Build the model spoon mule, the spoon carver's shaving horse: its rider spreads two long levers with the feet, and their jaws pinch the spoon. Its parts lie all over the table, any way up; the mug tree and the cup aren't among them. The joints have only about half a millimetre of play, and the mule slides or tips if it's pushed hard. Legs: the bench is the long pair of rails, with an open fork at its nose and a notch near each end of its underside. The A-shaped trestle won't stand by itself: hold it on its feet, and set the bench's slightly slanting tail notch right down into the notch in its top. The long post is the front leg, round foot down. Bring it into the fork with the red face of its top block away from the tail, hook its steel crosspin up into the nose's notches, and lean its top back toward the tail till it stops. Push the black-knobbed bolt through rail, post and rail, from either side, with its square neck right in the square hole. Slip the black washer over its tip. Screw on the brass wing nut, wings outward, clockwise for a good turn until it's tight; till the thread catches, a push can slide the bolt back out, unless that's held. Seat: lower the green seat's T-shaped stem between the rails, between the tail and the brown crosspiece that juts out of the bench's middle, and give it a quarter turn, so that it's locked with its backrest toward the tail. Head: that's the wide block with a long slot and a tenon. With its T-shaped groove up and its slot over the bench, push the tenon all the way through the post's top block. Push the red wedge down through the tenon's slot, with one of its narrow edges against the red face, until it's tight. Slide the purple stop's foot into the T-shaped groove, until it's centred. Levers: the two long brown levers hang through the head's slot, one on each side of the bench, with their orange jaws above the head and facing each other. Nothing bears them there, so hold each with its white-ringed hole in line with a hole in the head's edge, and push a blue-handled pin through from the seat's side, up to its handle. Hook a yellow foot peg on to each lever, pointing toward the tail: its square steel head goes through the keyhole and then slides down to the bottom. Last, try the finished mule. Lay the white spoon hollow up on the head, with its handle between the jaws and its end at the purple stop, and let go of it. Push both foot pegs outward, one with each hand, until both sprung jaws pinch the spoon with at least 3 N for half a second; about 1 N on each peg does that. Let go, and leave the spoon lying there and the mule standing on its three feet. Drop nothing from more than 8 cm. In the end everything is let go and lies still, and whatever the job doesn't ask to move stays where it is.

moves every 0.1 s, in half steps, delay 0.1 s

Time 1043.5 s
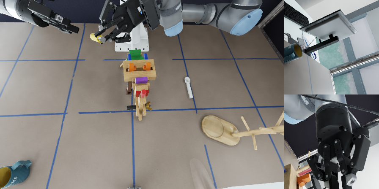C565 R449571344593502465486410458042 L470571332421528445457411516022

R517506489452490506500
R521508485441488505500
R520508484431486506500
R520508482423486506500
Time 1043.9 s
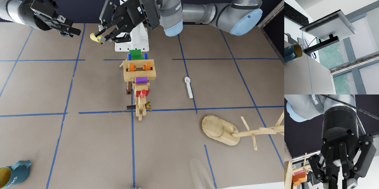C565 R451571343595498468489404476042 L470571332421528445457411516022

R518510482414488505500
R516510483407488505500
R512510484401490502500
R508510483396490502500
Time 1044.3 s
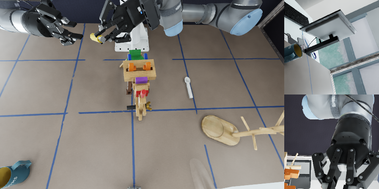C565 R453572341596490476492401510042 L470571332421528445457411516022

R504512484393492498500
R498512486391494497500
R493514490388496496500
R487514491389498493500
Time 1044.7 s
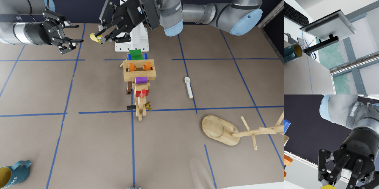C565 R454573339597481486491415551042 L470571332421528445457411516022

R484514494391500493500
R478514496395500490500
R476516497398502488500
R473516500404502487500
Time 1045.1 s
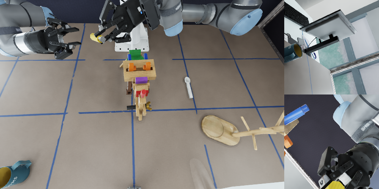C565 R452574338597474496489447584042 L470571332421528445457411516022

R473516500411504487500
R471516502419504489500
R474514504428504488500
R476514503440504489500
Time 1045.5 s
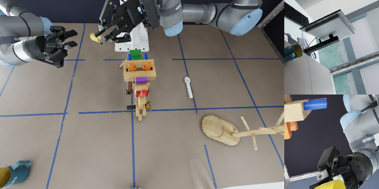C565 R449576338595469506488482598042 L470571332421528445457411516022

R480512504452502491500
R486510502465502494500
R490506501478500496500
R494504502487500498500
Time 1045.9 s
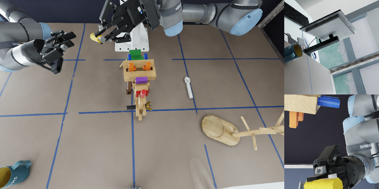C565 R447577338594468512489505599042 L470571332421528445457411516022

R496504501
hold
hold
hold
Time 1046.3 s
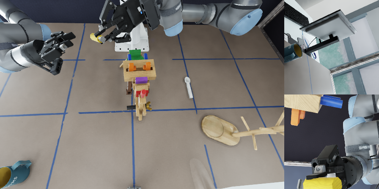C565 R446577339594467513489509599042 L470571332421528445457411516022

hold
hold
R502500499491500498500
R501500498480502496500
R503500497467502493500
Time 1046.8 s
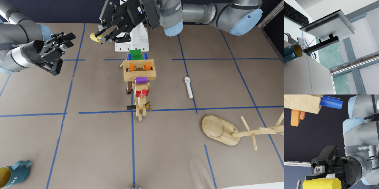C565 R446577339594467514489510599042 L470571332421528445457411516022

R503502495451504490500
R503502495437506485500
R502504493425506480500
R502506491416508477500
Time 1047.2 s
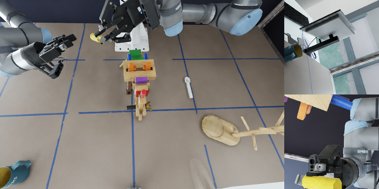C565 R447578338592467518491529595042 L470571332421528445457411516022

R500508492407508474500
R497508490401510469500
R497510490396510466500
R495510489393512463500
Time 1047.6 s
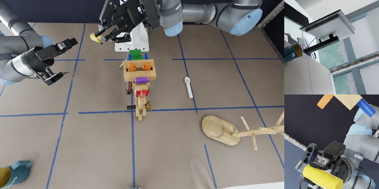C565 R447579337590466528499562578042 L470571332421528445457411516022

R493512490392512461500
R493514490394512460500
R490514488398510459500
R490514488404510460500
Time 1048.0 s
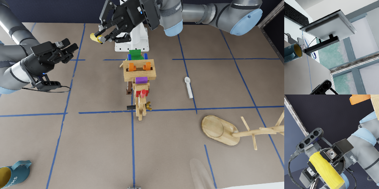C565 R446580336586467539514589543042 L470571332421528445457411516022

R490514488411508462500
R491512490420508463500
R493512490432506468500
R493508492446504474500
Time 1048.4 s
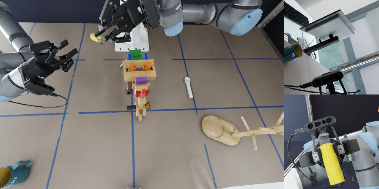C565 R445582335582470548530595507042 L470571332421528445457411516022

R496506493461504480500
R497504497475502487500
R499502498485502492500
R499500498493500496500
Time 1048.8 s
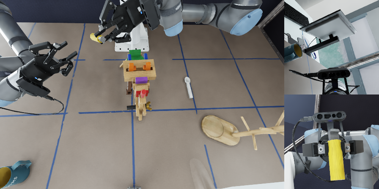C565 R444583334581472552539591489042 L470571332421528445457411516022

hold
hold
hold
hold
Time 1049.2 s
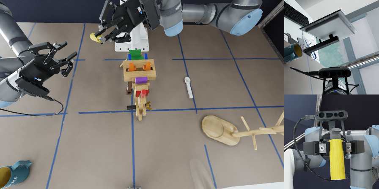C565 R444583334580472553540591487042 L470571332421528445457411516022

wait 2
R531490505
R600464520496500495500
R663438537493500492500
R679430547493498490500
R642442541494500493500
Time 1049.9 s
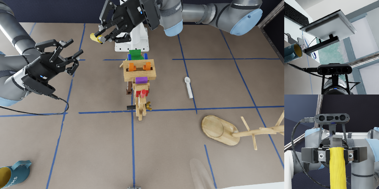C565 R453580335580472553541590485042 L470571332421528445457411516022

R595460530496500495500
R552478520
R526490511
R512496507
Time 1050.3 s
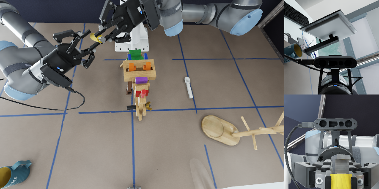C565 R467574339579471554544588483042 L470571332421528445457411516022

R507498504
R503500503
hold
hold
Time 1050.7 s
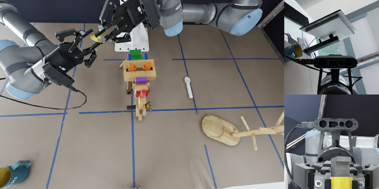C565 R468573339579471554544588483042 L470571332421528445457411516022

hold
R498500501500500500460
R498500499500500500460
R498500499500500500460
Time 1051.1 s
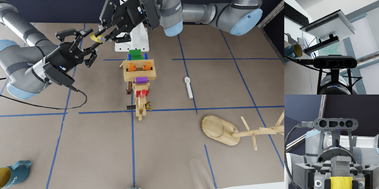C565 R468573340579471554544588483041 L470571332421528445457411516022

hold
R499502498500500500474
R499500498500500500477
R499500498500500500477
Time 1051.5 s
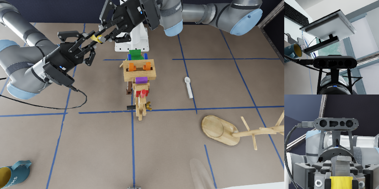C565 R468573340579471554544588484023 L470571332421528445457411516022

R499500498500500500477
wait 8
L502500499500500500520
L502500499500500500520
L502500499500500500520
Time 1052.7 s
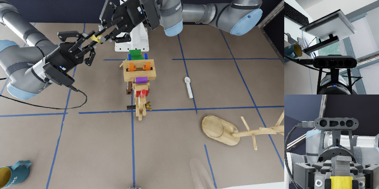C565 R468573340579471554544588484023 L470571332421528445457411516022

L502500499500500500520
L502500499500500500520
L500500500
hold
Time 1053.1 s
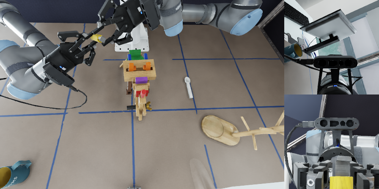C565 R468573340579471554544588484023 L470571332421528445457411516042

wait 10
L520494513
L568480545
L613464577
L624458586
L599466573
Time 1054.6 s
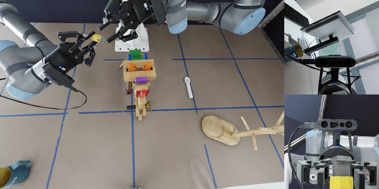C565 R468573339579471554544588484023 L477568336421528445457411516042

L565476550
L536488529
L517494516
L507498508
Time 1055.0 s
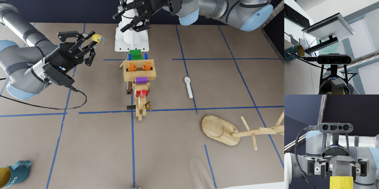C565 R468573339579471554544588484023 L486565342421528445457411516042

L502500506
hold
hold
hold
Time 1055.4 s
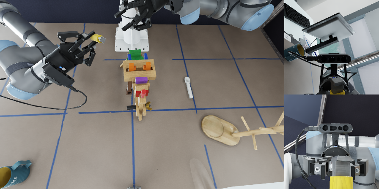C565 R468573339579471554544588484023 L487565343421528445457411516042

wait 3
L499504498499500498500
L496514499500502492500
L492528500503504480500
L490546503503506468500
L491562505505508455500
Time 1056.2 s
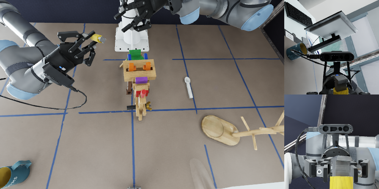C565 R468573339579471554544588484023 L487567344422531446454413516042

L497574509506510444500
L505586515510512435500
L515592523512516430500
L528592529516516428500
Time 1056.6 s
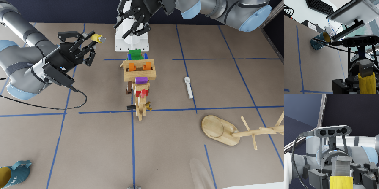C565 R468573339579471554544588484023 L486574344427546449439422516042

L539590534519518430500
L549582540520518434500
L554572542522516439500
L556558542519516446500
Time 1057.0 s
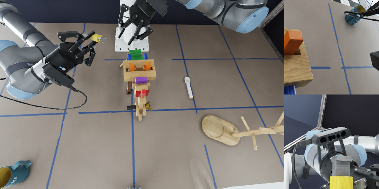C565 R468573339579471554544588484023 L489588349444572459418445517042

L551544537518512457500
L540530528514510469500
L527516519509506481500
L515508510505504488500
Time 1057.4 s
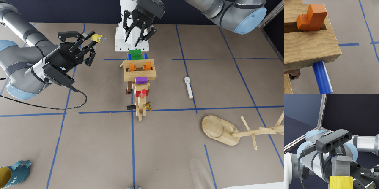C565 R468573339579471554544588484023 L495594353457584468410461518042

L509502503503502495500
L504498501
L502496499
L501496498
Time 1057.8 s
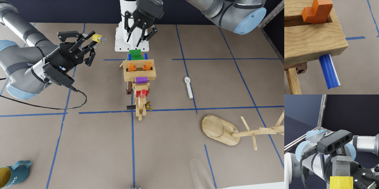C565 R468573339579471554544588484023 L497595354460586470409464518042

L501496498
L501496498
hold
hold
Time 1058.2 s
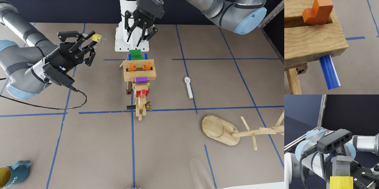C565 R468573339579471554544588484023 L497595354459586470409464518042

L501510502503500495500
L507532508509504483500
L513558517518508468500
L523578527526512455500
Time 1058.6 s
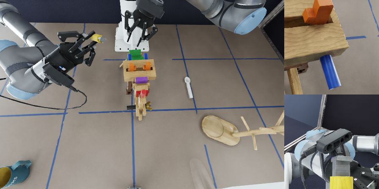C565 R468573339579471554544588484023 L497596354461587471408465519042

L528580531531514451500
L528566529529512456500
L521546523522510468500
L513528515513506481500
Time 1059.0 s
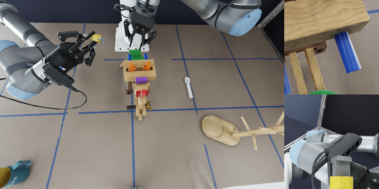C565 R468573339579471554544588484023 L500604358477596483404481520042

L507516508507504489500
L504508505503502495500
L502506501
L502504501
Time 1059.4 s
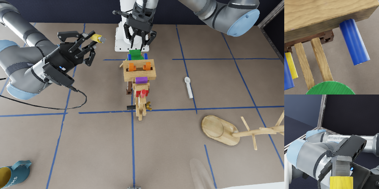C565 R468573339579471554544588484023 L501606359482598487403485522042

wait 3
R502504499
R508512498503504503490
R515524494508508506490
R524542489513516509490
R533558484519522513490
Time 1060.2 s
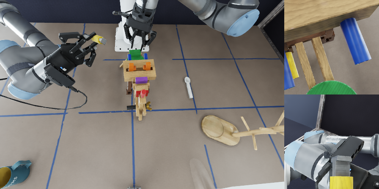C565 R469575339580471553543589484022 L501607359483598487403486522042

R539580482522528517490
R542600479523534522490
R542622479525540528490
R539644482525544534490
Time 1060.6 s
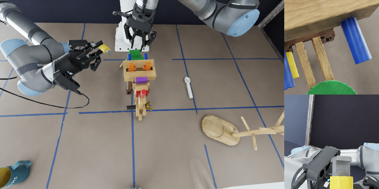C565 R473584337587472541535593488022 L501607359483598487403486522042

R530664487524546539490
R519682494522548546490
R504696505519548551490
R488704514517546556490
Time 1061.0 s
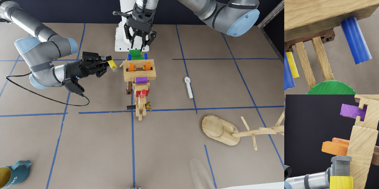C565 R477599335595481524521597492022 L501607359483598487403486522042

R472706525513544559490
R456704534508540562490
R442696542506534563490
R429682548504530562490
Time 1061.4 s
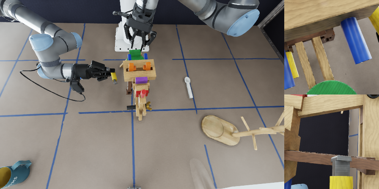C565 R475627337600507502493600498022 L501607359483598487403486522042

R423664550501524560490
R421644551499520554490
R426620547498516549490
R437594540499510540490
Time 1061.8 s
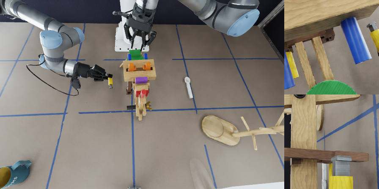C565 R467648343595531491469595501022 L501607359483598487403486522042

R450566529498508530490
R468540520499504519490
R481522512499502511490
R491510505
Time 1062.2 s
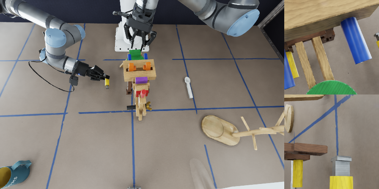C565 R460657347589544488456590502022 L501607359483598487403486522042

R496504501
hold
hold
hold
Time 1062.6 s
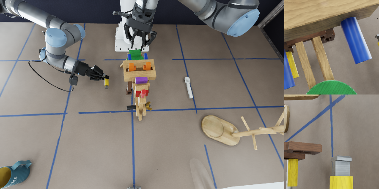C565 R459658348588545488455589502022 L501607359483598487403486522042

hold
R542500500
R630496501
R717486508
R740480514
R694482513
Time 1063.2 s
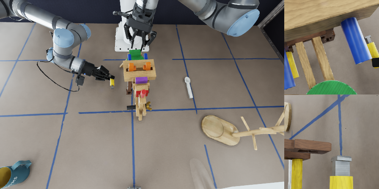C565 R472657348588545488455589502022 L502607359483598487403486522042

R629486512
R571492508
R535496504
R515498502
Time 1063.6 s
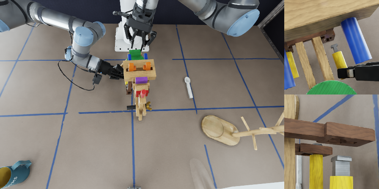C565 R490655349588545488455589502022 L502607359483598487403486522042

R506500500
hold
R496502499
R494502500
